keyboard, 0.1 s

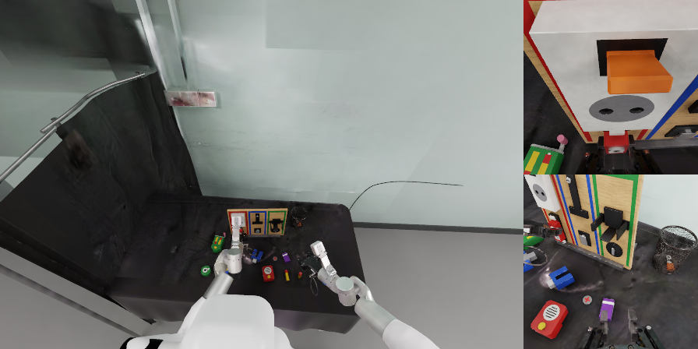R 189 1031 457, -46 50 74, 85 0 53, 25. L -103 1107 607, -1 58 81, 100 -2 2, 28. Camera 1186, 1 74 68, 100 -1 0

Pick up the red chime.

R> x1 L> w1 k1 x14
